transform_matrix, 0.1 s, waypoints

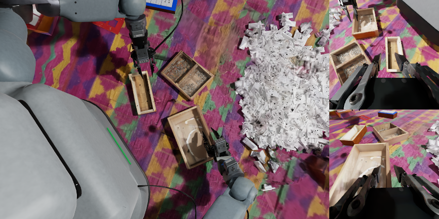R 360 -150 51, 15 76 -63, 98 -19 0, 39. L 274 179 120, -28 -67 -69, -93 38 1, 38. Camera 206 -47 1233, 4 6 -100, 83 -55 0
right matrix: 0.123 0.981 0.147 0.360 0.618 -0.192 0.762 -0.150 0.776 -0.003 -0.630 0.051; gripper: 0.039
left matrix: -0.258 -0.925 -0.277 0.274 -0.642 0.379 -0.666 0.179 0.722 0.006 -0.692 0.120; gripper: 0.038

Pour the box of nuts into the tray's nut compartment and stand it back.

right matrix: 0.122 0.981 0.153 0.362 0.619 -0.196 0.761 -0.147 0.776 0.002 -0.631 0.036; gripper: 0.032
left matrix: -0.263 -0.925 -0.274 0.273 -0.645 0.380 -0.663 0.180 0.717 0.003 -0.697 0.120
